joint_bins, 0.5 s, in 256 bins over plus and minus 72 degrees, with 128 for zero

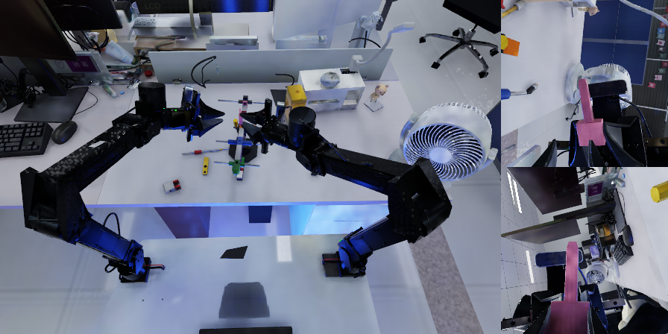R joints 32 79 45 30 -23 101, 337 -11 258, 56 82 -11, -26 5 -96, 23. L joints -17 83 64 -8 50 -66, 344 52 261, 29 -91 -30, 10 -29 95, 21. Camera -195 -25 835, 54 0 -84, -3 -100 -1

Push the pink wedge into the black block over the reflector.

128 152 182 49 142 78 0 134 139 114 168 126 173 63
